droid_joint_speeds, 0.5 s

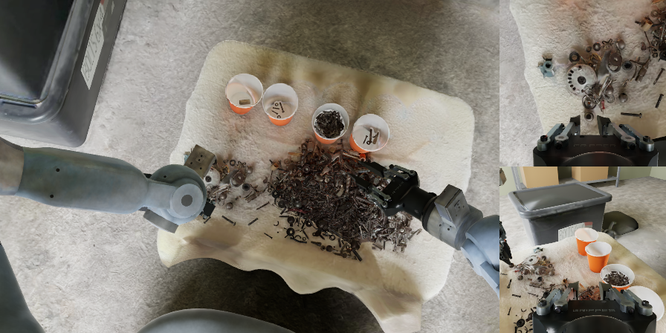R joints 9 24 -75 97 61 4 -20, 482 -129 171, 39 75 -54, 89 -46 0, 30. L joints -19 -46 91 -109 -130 18 -53, 371 162 42, 17 0 -99, -25 -97 -4, 25. Camera 132 -10 1302, 26 7 -96, 25 -97 0

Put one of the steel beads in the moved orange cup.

[0.00, 0.00, 0.00, 0.00, 0.00, 0.00, 0.00, 0.71, 0.05, -0.03, 0.01, 0.05, 0.04, -0.02, 0.03, 0.75]
